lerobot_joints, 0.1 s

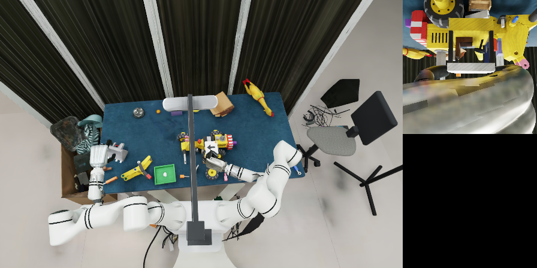R joints 50 -82 -16 -104 -97 71 -108, 338 -80 171, 87 3 -50, -2 100 3, 67, tips -9 78 136, -18 136 151, -18 82 83, -33 77 73, -53 77 67. L joints 6 -61 -21 -97 95 75 2, 355 431 241, 58 -34 -74, 81 12 58, 45, tips -3 86 143, 13 126 161, 19 77 104, 39 77 99, 54 76 80. Camera -154 7 1356, 45 -3 -89, -6 -100 0
{"right_j1.pos": 49.8, "right_j2.pos": -82.1, "right_j3.pos": -15.6, "right_j4.pos": -104.1, "right_j5.pos": -96.5, "right_j6.pos": 71.4, "right_j7.pos": -107.6, "right_grip.pos": 68, "right_thumb_x.pos": -8.6, "right_thumb_y.pos": 78.3, "right_thumb_z.pos": 136.0, "right_index_x.pos": -18.4, "right_index_y.pos": 136.5, "right_index_z.pos": 151.5, "right_middle_x.pos": -18.0, "right_middle_y.pos": 82.2, "right_middle_z.pos": 82.6, "right_ring_x.pos": -32.6, "right_ring_y.pos": 77.3, "right_ring_z.pos": 73.1, "right_little_x.pos": -52.5, "right_little_y.pos": 77.2, "right_little_z.pos": 67.4, "left_j1.pos": 5.9, "left_j2.pos": -60.7, "left_j3.pos": -20.6, "left_j4.pos": -96.9, "left_j5.pos": 95.2, "left_j6.pos": 74.6, "left_j7.pos": 2.3, "left_grip.pos": 44, "left_thumb_x.pos": -3.5, "left_thumb_y.pos": 86.1, "left_thumb_z.pos": 143.3, "left_index_x.pos": 13.2, "left_index_y.pos": 126.0, "left_index_z.pos": 161.3, "left_middle_x.pos": 19.5, "left_middle_y.pos": 76.8, "left_middle_z.pos": 104.5, "left_ring_x.pos": 39.0, "left_ring_y.pos": 77.0, "left_ring_z.pos": 98.7, "left_little_x.pos": 54.2, "left_little_y.pos": 75.6, "left_little_z.pos": 80.5}

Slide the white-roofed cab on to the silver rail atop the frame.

{"right_j1.pos": 50.6, "right_j2.pos": -81.7, "right_j3.pos": -15.8, "right_j4.pos": -102.4, "right_j5.pos": -97.7, "right_j6.pos": 71.5, "right_j7.pos": -103.8, "right_grip.pos": 21, "right_thumb_x.pos": -8.6, "right_thumb_y.pos": 77.5, "right_thumb_z.pos": 136.6, "right_index_x.pos": -18.5, "right_index_y.pos": 136.1, "right_index_z.pos": 151.5, "right_middle_x.pos": -18.0, "right_middle_y.pos": 82.2, "right_middle_z.pos": 82.6, "right_ring_x.pos": -32.6, "right_ring_y.pos": 77.3, "right_ring_z.pos": 73.1, "right_little_x.pos": -52.5, "right_little_y.pos": 77.2, "right_little_z.pos": 67.4, "left_j1.pos": 5.9, "left_j2.pos": -60.7, "left_j3.pos": -20.6, "left_j4.pos": -96.9, "left_j5.pos": 95.2, "left_j6.pos": 74.6, "left_j7.pos": 2.3, "left_grip.pos": 49, "left_thumb_x.pos": -3.6, "left_thumb_y.pos": 86.8, "left_thumb_z.pos": 142.6, "left_index_x.pos": 13.2, "left_index_y.pos": 125.6, "left_index_z.pos": 161.3, "left_middle_x.pos": 19.5, "left_middle_y.pos": 76.8, "left_middle_z.pos": 104.5, "left_ring_x.pos": 39.0, "left_ring_y.pos": 76.9, "left_ring_z.pos": 98.6, "left_little_x.pos": 54.2, "left_little_y.pos": 75.6, "left_little_z.pos": 80.4}
